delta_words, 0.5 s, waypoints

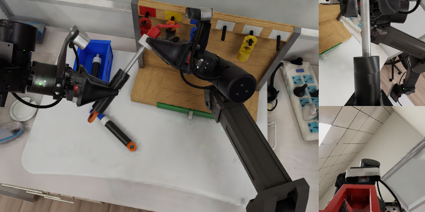R -18 433 328, -87 -48 10, -30 68 67, 26. L -94 479 248, 92 40 4, 32 -66 -68, 24. Camera 817, 0 91 41, 100 0 0

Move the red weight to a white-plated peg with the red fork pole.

R right 3 up 4 away 1 tipaway 1 cw 1 tipleft 1 close 26 L right 1 up 4 near 1 tipnear 1 tipright 1 close 24
